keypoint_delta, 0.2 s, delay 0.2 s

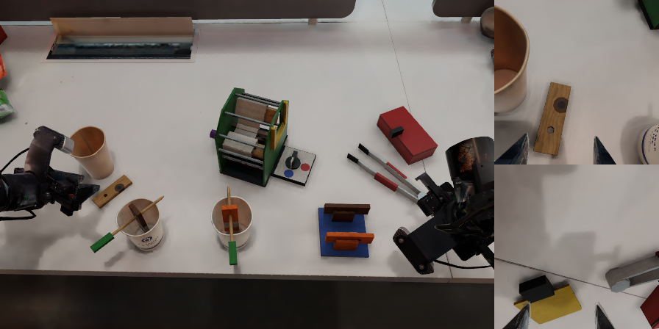R 311 650 320, 12 93 35, -53 -24 82, 40. L -315 628 400, 51 67 53, 81 -17 -56, 41. Camera 711, -3 82 57, 100 4 0

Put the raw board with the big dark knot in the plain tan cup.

R504500499523495497504504497 L483516490503503493503488511
